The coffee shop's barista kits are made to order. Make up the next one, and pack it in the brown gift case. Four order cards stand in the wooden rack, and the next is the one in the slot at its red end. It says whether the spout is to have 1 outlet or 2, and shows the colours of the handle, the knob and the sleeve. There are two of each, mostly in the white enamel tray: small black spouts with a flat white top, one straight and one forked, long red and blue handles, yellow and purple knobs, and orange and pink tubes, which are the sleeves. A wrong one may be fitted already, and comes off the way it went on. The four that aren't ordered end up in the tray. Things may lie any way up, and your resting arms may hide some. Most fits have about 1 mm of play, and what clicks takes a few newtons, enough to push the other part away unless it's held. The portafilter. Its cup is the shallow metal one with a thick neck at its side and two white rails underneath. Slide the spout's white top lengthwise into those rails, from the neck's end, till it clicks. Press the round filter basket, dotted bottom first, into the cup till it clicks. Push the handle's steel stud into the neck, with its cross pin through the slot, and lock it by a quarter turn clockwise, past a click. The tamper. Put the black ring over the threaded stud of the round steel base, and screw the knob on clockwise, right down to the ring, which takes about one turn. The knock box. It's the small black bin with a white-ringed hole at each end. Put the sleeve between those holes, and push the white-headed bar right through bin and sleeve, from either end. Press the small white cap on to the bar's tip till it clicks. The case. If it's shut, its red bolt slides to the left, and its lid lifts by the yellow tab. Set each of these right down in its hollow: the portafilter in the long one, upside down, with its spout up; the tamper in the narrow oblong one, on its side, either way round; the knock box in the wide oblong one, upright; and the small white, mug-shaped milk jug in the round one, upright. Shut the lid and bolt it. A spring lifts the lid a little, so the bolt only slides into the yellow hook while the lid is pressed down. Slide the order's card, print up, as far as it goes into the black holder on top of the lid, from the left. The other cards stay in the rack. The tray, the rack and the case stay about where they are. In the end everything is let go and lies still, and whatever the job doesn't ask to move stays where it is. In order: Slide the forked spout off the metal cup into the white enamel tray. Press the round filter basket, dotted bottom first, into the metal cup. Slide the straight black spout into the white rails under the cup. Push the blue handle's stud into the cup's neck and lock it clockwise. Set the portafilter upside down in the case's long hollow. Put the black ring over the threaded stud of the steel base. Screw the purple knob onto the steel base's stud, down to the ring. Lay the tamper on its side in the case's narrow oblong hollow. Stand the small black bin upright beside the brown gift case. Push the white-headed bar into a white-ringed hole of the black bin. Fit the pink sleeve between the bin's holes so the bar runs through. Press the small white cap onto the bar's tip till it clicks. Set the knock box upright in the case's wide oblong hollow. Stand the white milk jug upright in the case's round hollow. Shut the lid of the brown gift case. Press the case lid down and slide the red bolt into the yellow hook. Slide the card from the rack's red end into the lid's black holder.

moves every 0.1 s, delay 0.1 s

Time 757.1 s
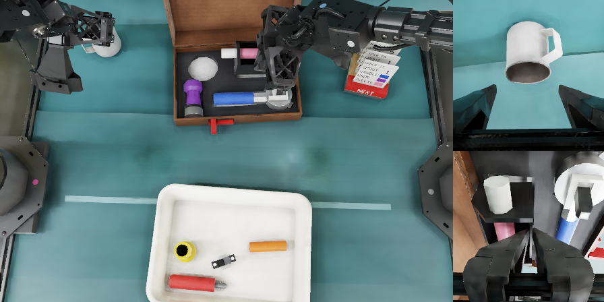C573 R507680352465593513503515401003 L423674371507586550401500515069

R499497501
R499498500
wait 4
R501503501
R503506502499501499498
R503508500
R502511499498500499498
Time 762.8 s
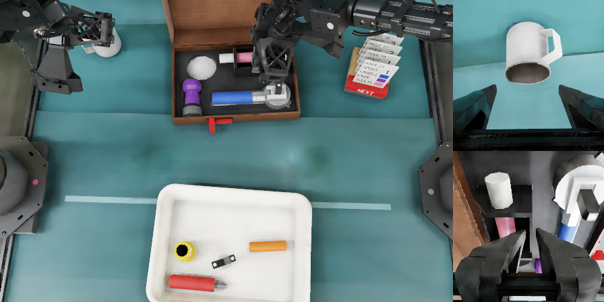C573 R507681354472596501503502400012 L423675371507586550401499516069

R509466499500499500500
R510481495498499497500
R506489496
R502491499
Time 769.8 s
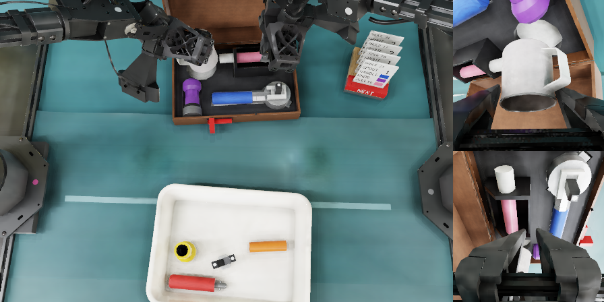C573 R510673353474597499504500400012 L478676360542586530417523550060

L495509500
L494509499
L494508499
L494508499
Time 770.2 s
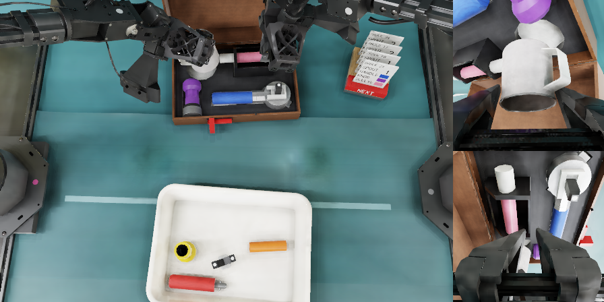C573 R510673353474597499504500400012 L478676360543585530417524551060

L494508499
L494508499
L494507499
L495504500
L497502501
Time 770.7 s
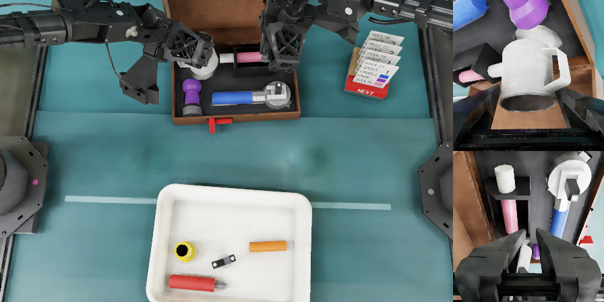C573 R510673353474597499504500400012 L477678360542586529417523551060

L498501501
hold
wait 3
L498504500
L496507501499499501490
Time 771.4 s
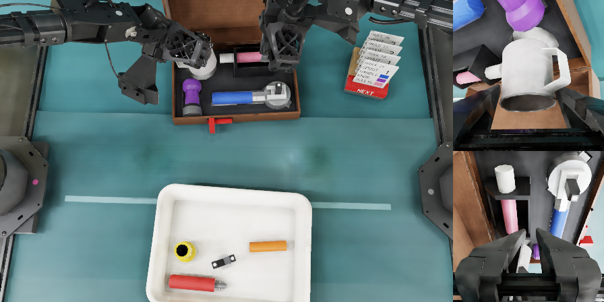C573 R510673353474597499504500400012 L476679360541586529417523551060

L497509501
L499509500499500500490
L502505500500500499490
L502502500501500498490
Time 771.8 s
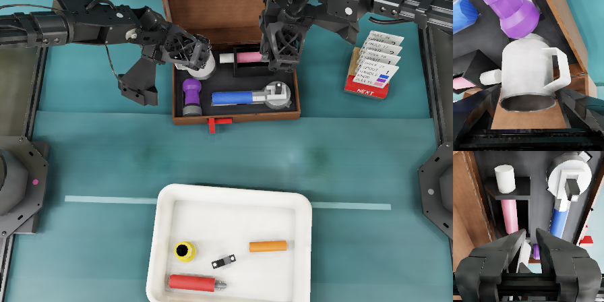C573 R510673353474597499504500400011 L476681360541587529417523550060

L500501501
L498501502500499500490
L497501503
L496502503
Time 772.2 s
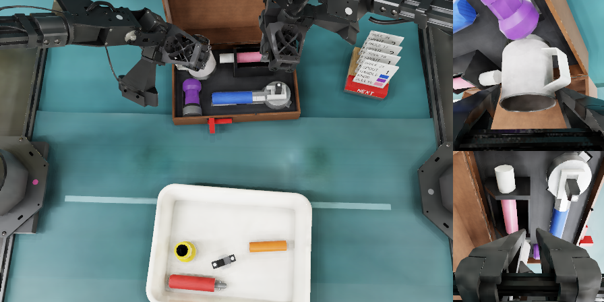C573 R510673353474597499504500400011 L475682361541586530417523550060

L498501502
L500501500500501500490
hold
hold
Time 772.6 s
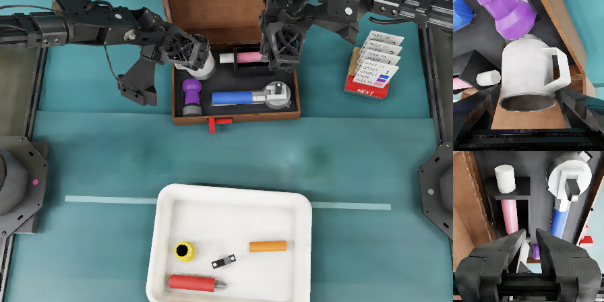C573 R510673353474597499504500400011 L475682361542586529417523550060

L503502497500501500490
L507503494
L507503493501502502490
L507503495502502504490
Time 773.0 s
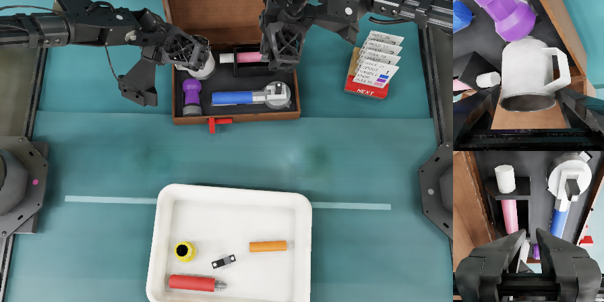C573 R510673353474597499504500400011 L475683361541586529416522550060

L507502496504502504490
L508502496504502504490
L504501499504501504490
L500500502503499505490
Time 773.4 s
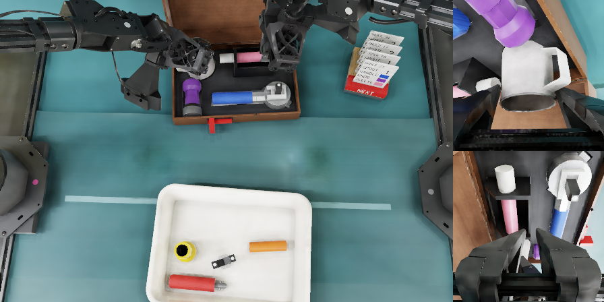C573 R510673353474597499504500400011 L476684360537587533416516551060

L501500502502500503490
hold
hold
hold
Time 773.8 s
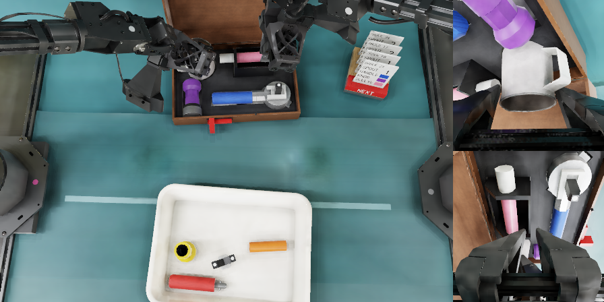C573 R510673353474597499504500400011 L476684360535587534415514551060

hold
hold
hold
hold
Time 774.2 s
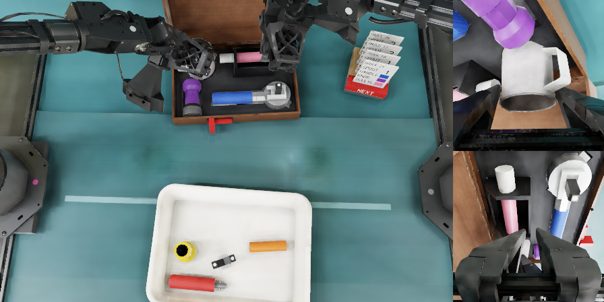C573 R510673353474597499504500400011 L476684360534588534415513552060

hold
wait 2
R486490483502494501531 L504501496501501501490
R473479467505487503531 L509502492501502501490
R471471457511476499519 L509504491502502502490
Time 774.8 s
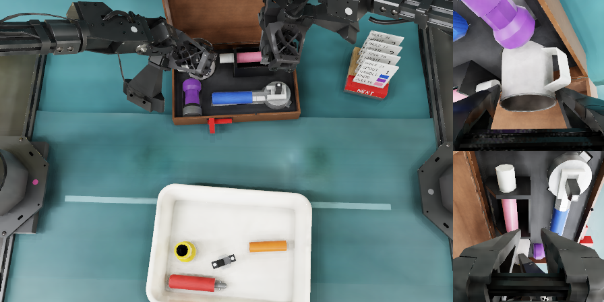C573 R508670351473596500508502400039 L477684360533588535415512552060

R475468454516468495500 L507503492503501503490
R484466459519465492500 L507504492504501504490
R488465463521466491500 L508505492505501505490
R490464474522469490500 L504504496504500505490
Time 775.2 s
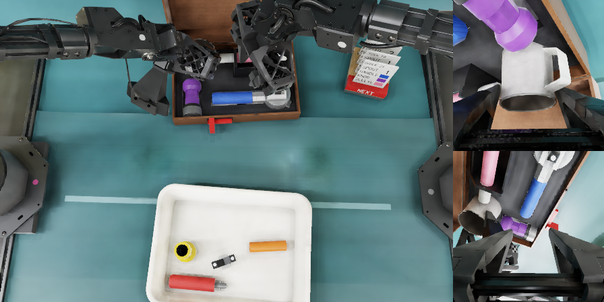C573 R501660336479597511546519413042 L477685360529587540415504552060

R491465483523471489500 L499502500504498504490
R493471511524475488500 L499501500502499502490
R495475532524478486500
R494480554525479484500 L500501500500499500514
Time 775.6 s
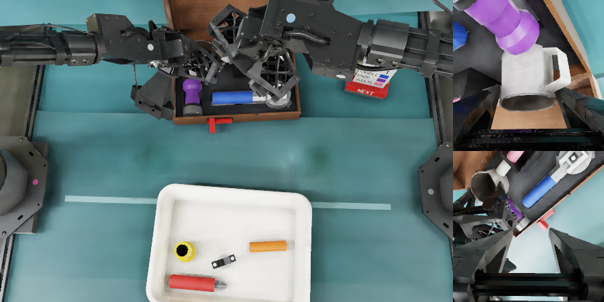C573 R499648337485594532574532441042 L478685360526587543414500551060

R492486565524478482500 L499501500500500500510
R493485572524477481500 L500500499500500500508
R495483574524477479500 L500497499
R501487568522478475500 L502480494502501497500
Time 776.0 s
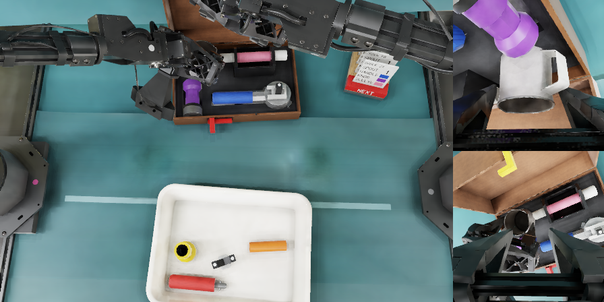C573 R497641360491584554593526475042 L478686360525587543414500551069

R507492563520480472500 L505463489503502493500
R503493544516483478500 L495453484503502494500
R497491527512486486500 L484455481501500497500
R494493512507491494500 L458471487499497502500
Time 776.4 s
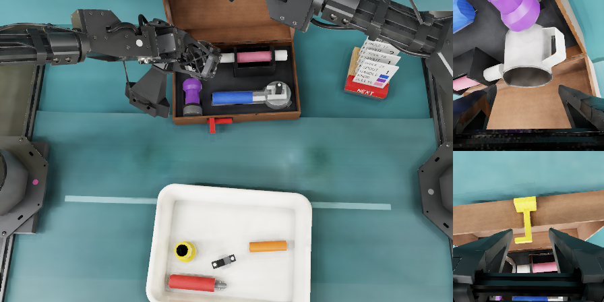C573 R499637377498573568600503499042 L476673357529584545414503551069

R494498504504496497500 L436485495497494505500
R495501501502498499500 L429496498498495504500
R495502500 L429501499499496502500
R496502500 L457507494499502501500
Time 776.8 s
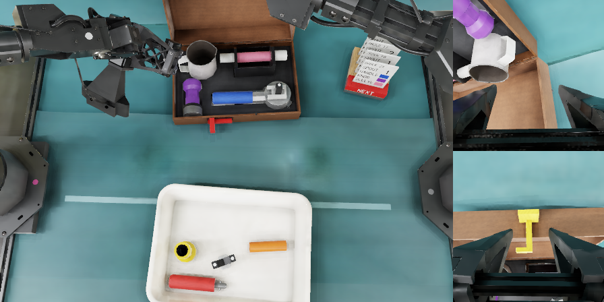C573 R498636378497572570600502502042 L453670356523586545411500546069

R496502500 L482510491499507501500
R497502500 L496509492499506500500
R498501499 L499505494500503500500
R498500499 L499502497
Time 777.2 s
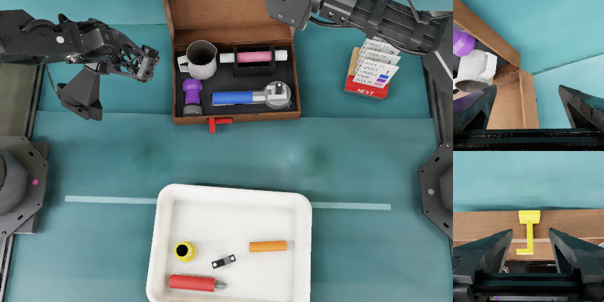C573 R498636378497571570600501503042 L449672354525587543414500550069

R498500499 L498502497
R499501498 L499502496
L499502496
L500501497
